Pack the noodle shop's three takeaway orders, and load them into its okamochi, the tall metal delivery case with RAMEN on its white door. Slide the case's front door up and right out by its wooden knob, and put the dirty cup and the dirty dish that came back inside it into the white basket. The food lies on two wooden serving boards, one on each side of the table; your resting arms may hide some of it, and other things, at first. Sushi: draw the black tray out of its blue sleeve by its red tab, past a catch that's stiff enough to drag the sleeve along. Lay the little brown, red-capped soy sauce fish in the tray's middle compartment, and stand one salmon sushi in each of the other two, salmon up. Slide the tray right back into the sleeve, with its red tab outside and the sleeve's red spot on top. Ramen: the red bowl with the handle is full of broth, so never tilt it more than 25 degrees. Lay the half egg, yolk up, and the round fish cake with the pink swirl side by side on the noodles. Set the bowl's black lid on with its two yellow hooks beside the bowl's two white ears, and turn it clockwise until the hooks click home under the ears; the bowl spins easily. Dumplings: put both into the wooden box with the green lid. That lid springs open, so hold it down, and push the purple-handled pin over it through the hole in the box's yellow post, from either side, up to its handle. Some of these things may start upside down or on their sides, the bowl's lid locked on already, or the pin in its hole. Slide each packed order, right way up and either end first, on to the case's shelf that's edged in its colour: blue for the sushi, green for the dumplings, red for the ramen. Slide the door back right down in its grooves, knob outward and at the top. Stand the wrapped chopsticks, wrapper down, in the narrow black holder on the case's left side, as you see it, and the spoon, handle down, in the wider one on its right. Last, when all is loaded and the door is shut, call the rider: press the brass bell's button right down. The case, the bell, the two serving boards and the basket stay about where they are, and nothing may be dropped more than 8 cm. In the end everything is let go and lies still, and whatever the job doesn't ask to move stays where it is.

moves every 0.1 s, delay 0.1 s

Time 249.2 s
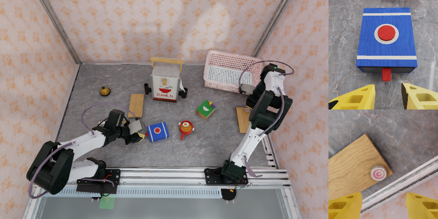C560 R623716383502600504558496581046 L475723341571566523531499405027

R502517492496503503500
R501515492497502503500
R501513492497502503500
R501512492497502503500
R500510494498502502500
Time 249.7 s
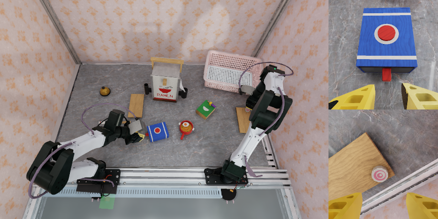C560 R623718382501600502559498581046 L475723341571566523531499405027

R499507497
R498503499
hold
hold
hold
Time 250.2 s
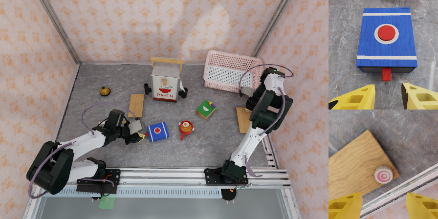C560 R623720381499600500560500580046 L475723341571566523531499405027

hold
R501506503
R502512506502500499500
R501518505
R500520503
R500518503
R500513504
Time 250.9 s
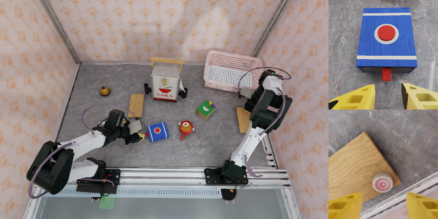C560 R623726381499600501560500580046 L475723341571566523531499405027

R500510503
R499509501500500500500
R498509499
R498510499
R497510498498500501500
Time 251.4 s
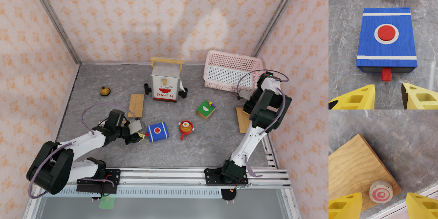C560 R623730381500600501560499580046 L475723341571566523531499405027

R498507499
R498504500
hold
hold
hold
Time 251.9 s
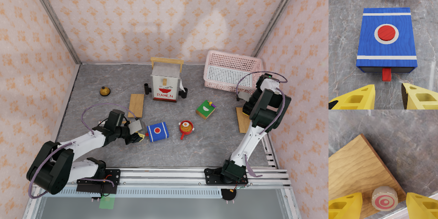C560 R623731381499600500560501580046 L475723341571566523531499405027

R499500501500500500495
R500500500500500500495
R500500500500501500492
R500500500500500500492
R500500500500500500492
R500500500500500500492
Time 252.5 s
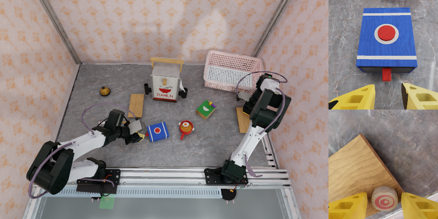C560 R623731381499600500560501580033 L475723341571566523531499405027

R500500500500500500492
R500500500500500500492
R500500500500500500492
R500500500500500500492
R500500500500500500492
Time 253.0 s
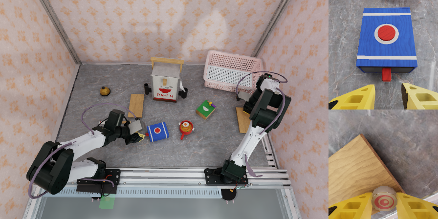C560 R623731381499600500560501580024 L475723341571566523531499405027

R500500500500500500495
R500500500500500500506
R499494498
R498488495498500501500
R498477497499502501500
R498466500500503500500
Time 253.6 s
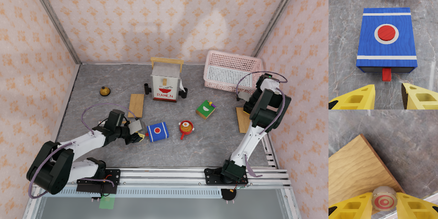C560 R623731380498600499560501580024 L475723341571566523531499405027

R485466497502509499500
R470470491502514499500
R469475488501512500500
R465475488502511499500
R465477486502512499500
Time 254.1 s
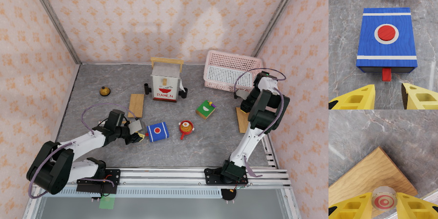C560 R615726379498600500569501572024 L475723341571566523531499405027

R459480481502514499500
R471481489503510498500
R471481492504511498500
R471482491505512498500
R463483485504514498500
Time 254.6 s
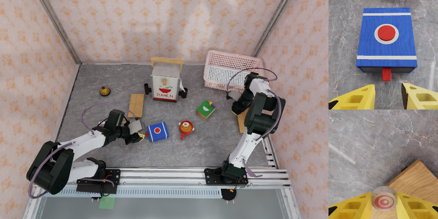C560 R602724373498600497578504562024 L475723341571566523531499405027

R471482491504510498500
R471481493505511498500
R470483491505513498500
R462484484504514498500
R471484490504510498500
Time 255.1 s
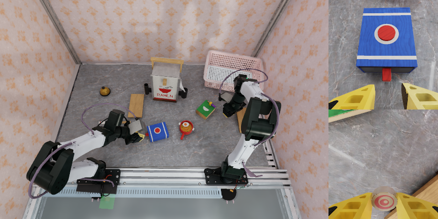C560 R587722367498600496585504553024 L475723341571566523531499405027

R472484491505511498500
R471485489504513498500
R464486483503515499500
R472485489504511499500
R474485488503512499500
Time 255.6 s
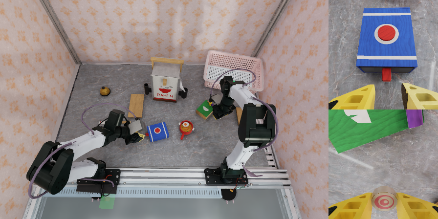C560 R573720363499600498590502543024 L475723341571566523531499405027

R471486486503513499500
R463486481502514499500
R472487484502511499500
R475486484502512499500
R473486482502514499500
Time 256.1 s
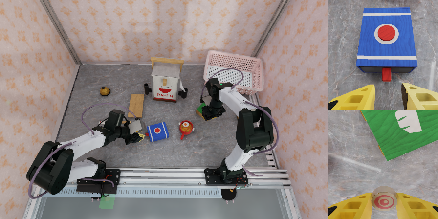C560 R561719360499600499595502531024 L475723341571566523531499405027

R465486478501514499500
R474486481501511499500
R477486482501512499500
R475486481501513499500
R467484480502512499500
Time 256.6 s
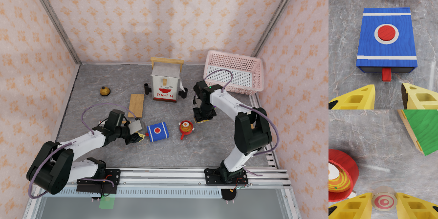C560 R548718355499600499598502519024 L475723341571566523531499405027

R474484483502509499500
R478484488503509499500
R481485493503508500500
R480485494504506500500
R481487495504504500500
